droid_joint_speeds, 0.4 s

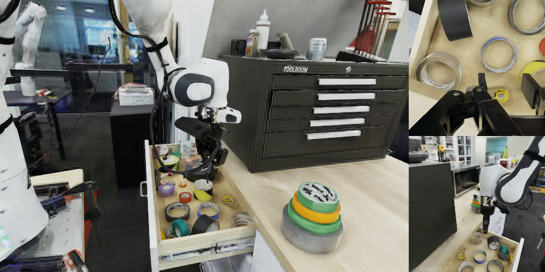R joints 6 21 -1 -134 1 156 -7, 516 44 68, 1 1 -100, -18 98 1, 40. Camera 186 -539 439, 43 83 -36, 89 -45 4

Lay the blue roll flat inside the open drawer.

[0.01, 0.00, -0.01, 0.00, 0.01, 0.00, -0.01, 0.52]
